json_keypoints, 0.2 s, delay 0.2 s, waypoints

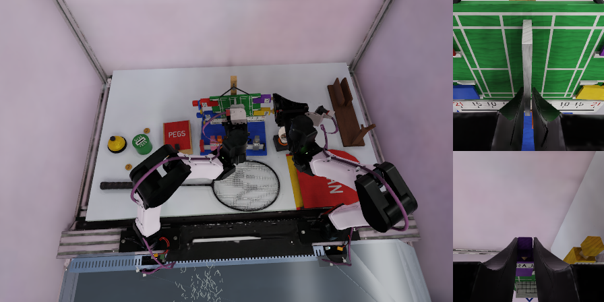R 397 -147 245, 100 0 -1, -1 -8 -100, 16. L 384 -10 179, 100 -5 0, -5 -99 9, 6. Camera -184 38 978, 47 -1 -88, -4 -100 -2
{"right": {"points": [276.6, -147.2, 246.2, 396.8, -145.9, 262.6, 396.3, -148.6, 226.7]}, "left": {"points": [264.1, -4.3, 178.7, 383.3, -23.0, 180.0, 384.6, 3.0, 177.7]}}

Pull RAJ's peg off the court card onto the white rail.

{"right": {"points": [273.3, -173.8, 245.5, 393.4, -172.2, 255.1, 393.3, -173.6, 234.7]}, "left": {"points": [264.2, -3.5, 179.0, 383.4, -20.0, 179.7, 384.5, -0.1, 178.1]}}
